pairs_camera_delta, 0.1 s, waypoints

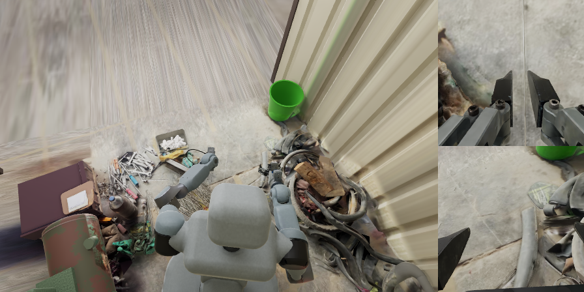R 305 110 1534, -3 -45 89, 100 -3 2, 101. L -52 125 1724, 1 13 99, 100 8 -2, 15. Camera 1625, 2 -48 -88

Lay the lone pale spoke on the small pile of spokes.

L: position x=+6 y=+6 z=+20 rotation rx=-1.2 ry=-0.4 rz=-0.3 grip=-1
